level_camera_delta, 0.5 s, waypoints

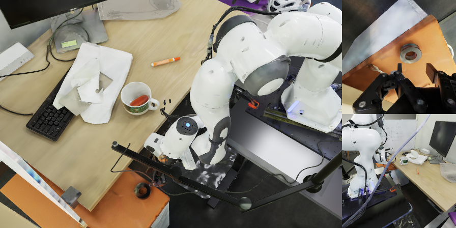R -77 1235 443, -37 91 -17, 29 -6 -96, 52. Camera 1183, 0 86 51, 100 0 0

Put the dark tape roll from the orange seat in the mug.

R484545486501497505532
